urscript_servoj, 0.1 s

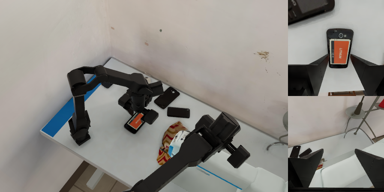R joints -1 71 74 -45 1 0, 352 -240 285, 75 -4 -66, -3 -100 2, 86. L joints -18 98 57 -52 2 -32, 251 137 34, -7 -2 -100, 24 -97 1, 57. Camera -138 -379 1133, 37 44 -82, 77 -63 0
servoj([-0.0227, 1.2309, 1.2886, -0.7850, 0.0174, -0.0052]) # right
rq_move(1) # right
servoj([-0.3192, 1.7133, 1.0014, -0.9148, 0.0423, -0.5663]) # left
rq_move(85) # left

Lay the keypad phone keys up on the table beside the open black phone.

servoj([-0.3124, 1.6718, 1.0734, -1.0223, 0.0350, -0.5244]) # left
rq_move(83) # left
